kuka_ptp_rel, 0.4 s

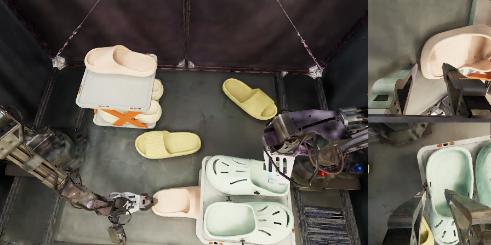R joints 11 -17 13 5 106 -160, -64 -253 260, -3 -24 -97, -99 14 0, 30. L joints -39 10 44 86 27 -26, -165 95 34, 2 -67 -74, 1 -74 67, 40. Camera -218 -23 850, 40 2 -91, 4 -100 0

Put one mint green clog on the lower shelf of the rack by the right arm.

R: GRIP(30.8)
L: PTP_REL {A1 -2.69, A2 -6.08, A3 1.73, A4 -9.88, A5 2.60, A6 8.40}
L: GRIP(40.0)
